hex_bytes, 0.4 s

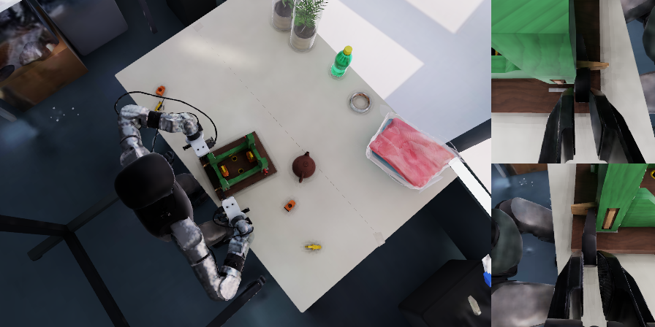R -76 1215 179, -39 59 71, 88 2 47, 13. L -161 1215 347, 29 80 -52, -88 0 -48, 12. Camera 1257, -1 97 26, 100 1 0

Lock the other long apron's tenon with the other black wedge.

83980083A800800800FFF800800800800800800FFF
